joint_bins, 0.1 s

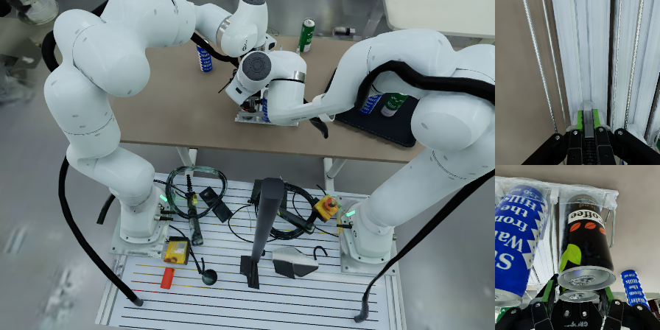R joints 37 1 17 -129 -46 144 -96, 393 57 119, 56 6 -83, -11 99 0, 62. L joints -20 10 -18 -118 0 124 -39, 433 59 53, -8 1 -100, -1 -100 -1, 15. Camera -305 16 907, 43 3 -90, 8 -100 1

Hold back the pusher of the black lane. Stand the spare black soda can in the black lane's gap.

129 124 128 128 133 125 124 206 128 127 128 132 128 124 128 74
